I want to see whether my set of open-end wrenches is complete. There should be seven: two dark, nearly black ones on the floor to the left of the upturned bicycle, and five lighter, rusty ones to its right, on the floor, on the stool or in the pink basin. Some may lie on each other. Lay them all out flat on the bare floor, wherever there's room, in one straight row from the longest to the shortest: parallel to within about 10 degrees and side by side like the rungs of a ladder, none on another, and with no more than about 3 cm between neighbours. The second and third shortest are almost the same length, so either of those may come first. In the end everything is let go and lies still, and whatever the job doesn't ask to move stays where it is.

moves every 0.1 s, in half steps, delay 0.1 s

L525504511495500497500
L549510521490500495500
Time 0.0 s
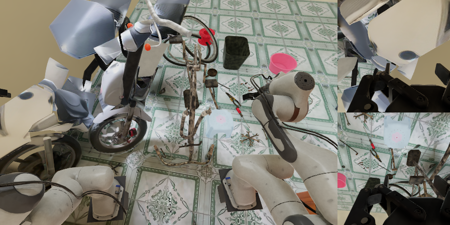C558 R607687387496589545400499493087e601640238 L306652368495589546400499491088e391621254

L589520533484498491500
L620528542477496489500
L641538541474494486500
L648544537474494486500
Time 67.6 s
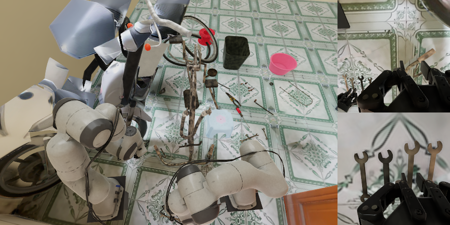C558 R500853262502600499479499402026e522684272 L444791347500600499521500598039e424624318

R486524503504504505507
R486524503504504505507
R489524504503504503500
R491522503
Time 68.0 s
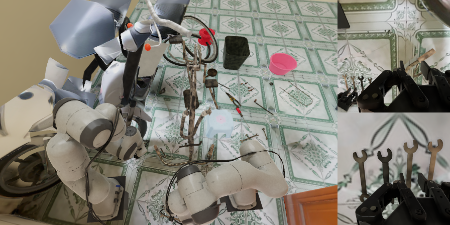C558 R499854262502600499478500402033e522686271 L444791347500600499521500598039e424624318

R494518500
R496512499
R497506499
hold
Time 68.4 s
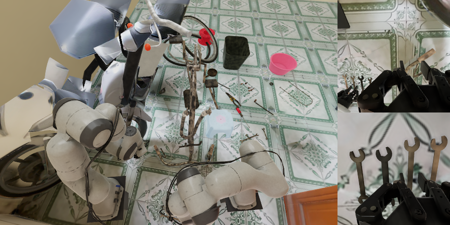C558 R498857262501600500477500403033e522688270 L444791347500600499521500598039e424624318

R500496500
R501494502
R503494501
R503494501
R503494501
R503494501
R503494501
R503494501
R503494501
R503494501
R503494501
R503494501
R503494501
R503496501
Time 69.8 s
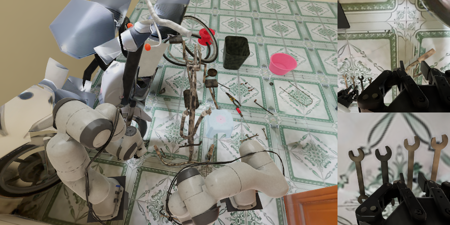C558 R498856263500600500477500403033e523688270 L444791347500600499521500598039e424624318

hold
hold
R503500497
R501502497
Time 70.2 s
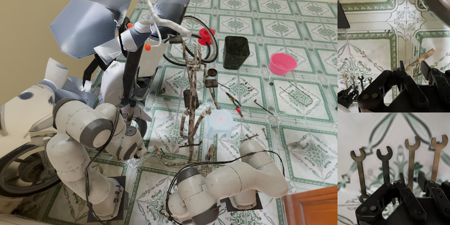C558 R498856263501600500477500403033e522688270 L444791347500600499521501598039e424624318

R501502496
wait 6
R500482500
R500462500
R502430506499502498500
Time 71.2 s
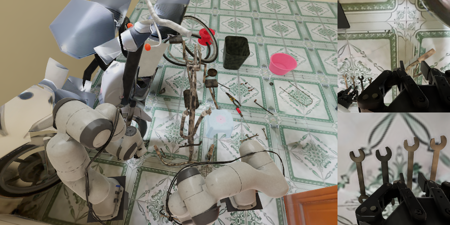C558 R498856262500600500477500403033e523687270 L444791347500600499521501598039e424624318

R508404512497504497500
R519370525494510494500
R530348538492514488500
R543332551489518485500
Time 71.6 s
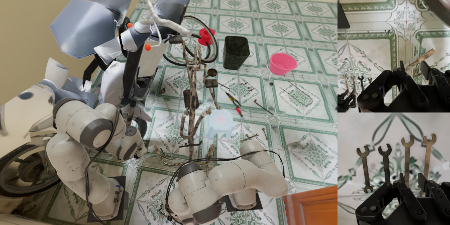C558 R497845263501600498474498403033e524676274 L444791347500600499521501598039e424624318

R550324559488520483500
R557324561488522483500
R561326562490524482500
R564328559490524484500
